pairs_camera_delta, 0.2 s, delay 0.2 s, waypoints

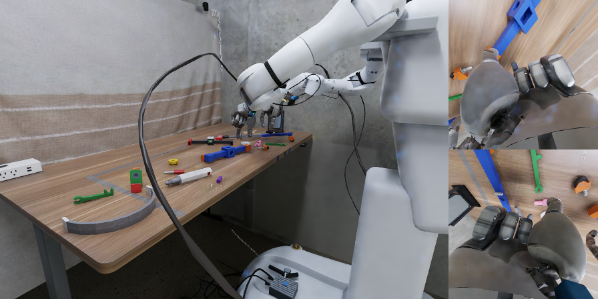R 233 -122 1287, 4 96 26, 42 22 -88, 51, tips -54 -133 235, -52 -195 236, -20 -142 134, 1 -143 131, 21 -149 123. L 85 -54 1154, -22 97 9, -68 -22 70, 41, tips -67 141 220, -68 194 221, -32 149 122, -11 151 120, 9 157 112. Camera 329, 0 -96 -27

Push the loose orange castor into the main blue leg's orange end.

R: position x=-28 y=+61 z=-80 rotation rx=-0.4 ry=+2.7 rz=+5.0 grip=-1 | L: position x=+0 y=+0 z=+0 rotation rx=-0.1 ry=+0.4 rz=+0.1 grip=-1
